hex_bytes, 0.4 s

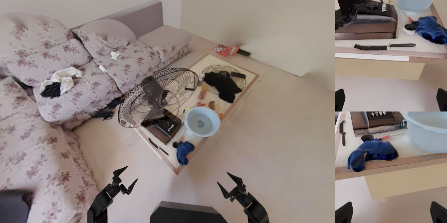R 300 749 -28, -51 41 76, 83 0 55, 82. L -260 747 -2, 60 40 69, 76 0 -65, 99. Base. Camera 908, -4 86 51, 100 4 0

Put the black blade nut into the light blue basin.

8008008008008008002DC80080080080080080002A8FE7D6800
